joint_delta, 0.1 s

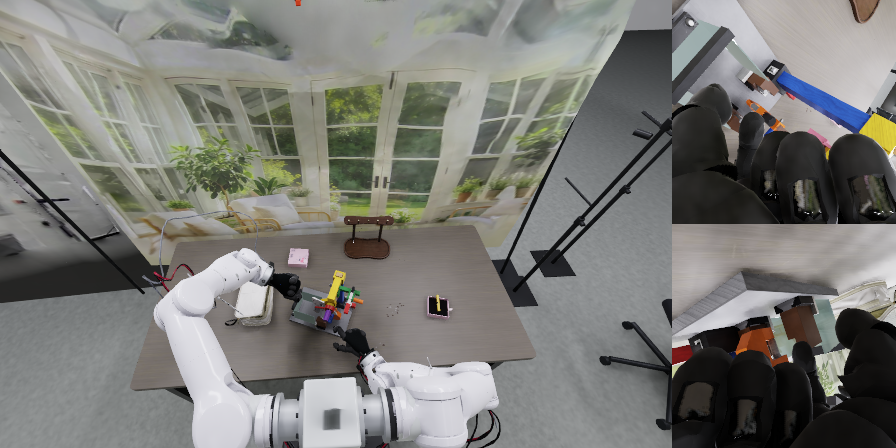R joints -67 -46 -3 -94 -21 17 -56, 326 -18 63, 19 85 -48, -96 6 -27, 33, tips -22 -129 207, -8 -165 201, -10 -118 108, 4 -116 106, 15 -113 97. L joints -17 -60 61 -72 77 -2 68, 469 139 193, 25 -7 -97, -33 -94 -2, 19, tips -11 144 196, -2 157 183, -8 128 111, 4 125 96, 20 119 86. Camera -103 -8 1268, 65 -3 -76, -5 -100 -1

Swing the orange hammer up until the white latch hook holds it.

R489499541517578441484502t500500500i500500500m500500500r500500500l500500500 L503502493501501497499502t500500500i500500500m500500500
